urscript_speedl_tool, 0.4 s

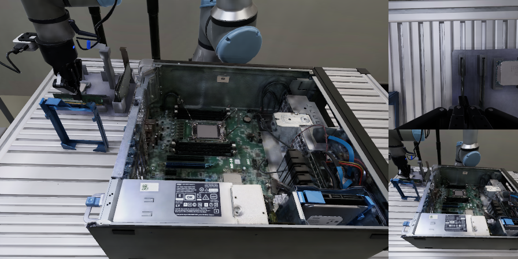R -304 424 525, 0 100 0, 1 0 100, 3. Camera 482, 4 72 69, 100 -5 0

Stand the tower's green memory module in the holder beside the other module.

speedl(in_tool([0.000, 0.000, 0.010, 0.00, 0.00, 0.00]), a=5)
rq_move(255)
